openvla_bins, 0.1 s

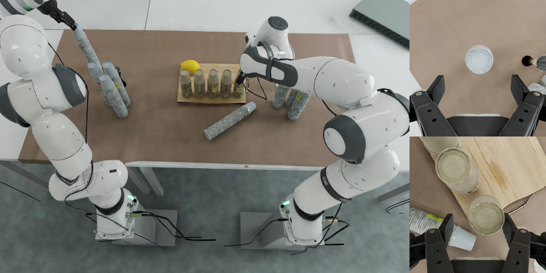R 163 -259 1206, -22 32 92, 52 -76 39, 64. L -580 -471 1166, 14 23 96, 85 47 -24, 83. Camera 1130, -1 -44 -90

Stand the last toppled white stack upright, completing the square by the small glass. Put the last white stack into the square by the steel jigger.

128 132 118 126 125 114 185 128 128 128 128 128 128 241
